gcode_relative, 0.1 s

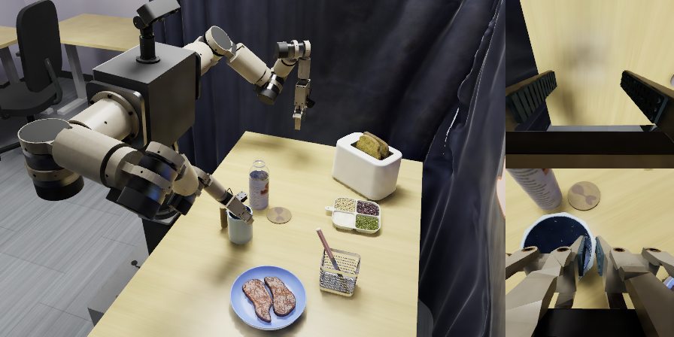R 357 -87 97, 25 49 -83, 89 -45 0, 12. L 387 442 175, 0 -3 -100, 2 -100 3, 76. Camera 706 -1010 968, -28 78 -56, 94 34 0

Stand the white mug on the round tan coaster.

T1 G91 G1 X0.0 Y0.0 Z0.0 A0.0 B0.0 C0.0 S0.0
